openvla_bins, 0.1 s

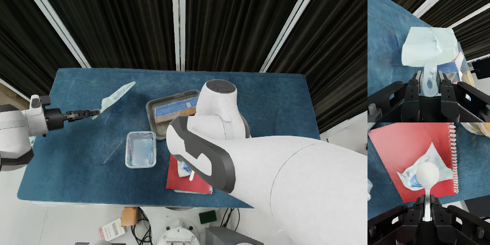R 45 132 724, -12 66 74, 95 30 -12, 8. L -341 -37 796, 81 -20 55, 55 -2 -83, 25. Camera 843, 1 -38 -93

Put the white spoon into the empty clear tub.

105 121 128 120 126 129 1 129 125 124 100 140 113 1
